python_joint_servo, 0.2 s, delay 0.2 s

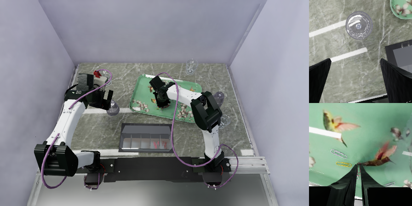R joints 37 118 87 -38 9 21, 357 -52 26, 36 8 -93, 26 -97 2, 5. L joints -4 71 63 -48 8 12, 290 276 168, 54 -16 -83, -29 -96 -1, 86. Camera -178 6 948, 52 -1 -86, -1 -100 1
right.servo_j([0.641, 2.068, 1.519, -0.671, 0.154, 0.361])
right.gripper.move(0.005)
left.servo_j([-0.065, 1.235, 1.096, -0.839, 0.138, 0.206])
left.gripper.move(0.086)

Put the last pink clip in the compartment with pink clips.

right.servo_j([0.645, 1.986, 1.532, -0.739, 0.156, 0.365])
right.gripper.move(0.000)
